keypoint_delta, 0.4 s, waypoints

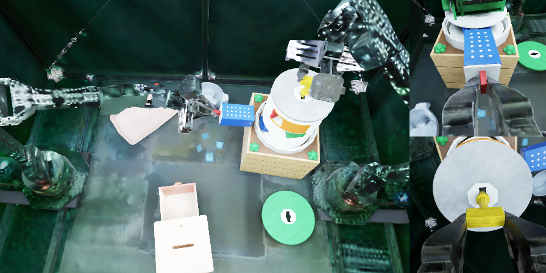R 243 530 376, 2 100 -2, -97 3 24, 42. L 29 696 386, 92 38 -2, -3 1 -100, 7. Camera 927, 0 91 41, 100 -1 0

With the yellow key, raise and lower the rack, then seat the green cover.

R500482501455501510538499490 L505497507502493499503493484
